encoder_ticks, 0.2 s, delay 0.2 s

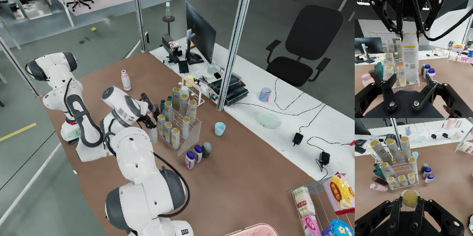R joints 60 -7 9 -117 -31 113 91, 293 -52 388, 50 -9 -86, -16 -99 0, 42. L joints -76 13 -16 -127 92 104 -137, 233 -43 291, 96 -20 -22, -20 -98 0, 88. Camera -54 -692 1262, 42 51 -76, 78 -63 0
2736,1968,2151,722,1697,3335,3082,42,1184,2201,1870,607,3091,3227,484,88

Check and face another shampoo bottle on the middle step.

2736,1968,2151,722,1697,3335,3082,2,1205,2212,1881,614,3117,3248,480,88
